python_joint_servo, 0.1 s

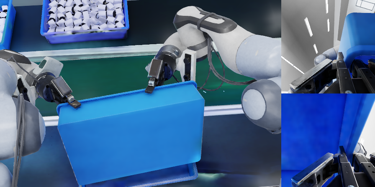R joints -4 49 21 -87 64 48 -22, 405 -24 358, -81 43 41, 46 3 89, 12. L joints -15 34 26 -109 -64 32 42, 374 186 363, -65 -67 37, -48 -2 -88, 11. Camera 51 31 1081, 44 -4 -90, -8 -100 0
right.servo_j([-0.062, 0.861, 0.370, -1.518, 1.110, 0.839, -0.376])
right.gripper.move(0.012)
left.servo_j([-0.260, 0.590, 0.459, -1.906, -1.109, 0.560, 0.730])
left.gripper.move(0.011)

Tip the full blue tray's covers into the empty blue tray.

right.servo_j([-0.065, 1.028, 0.381, -1.472, 1.243, 0.792, -0.186])
right.gripper.move(0.000)
left.servo_j([-0.201, 0.765, 0.419, -1.843, -1.291, 0.473, 0.517])
left.gripper.move(0.000)
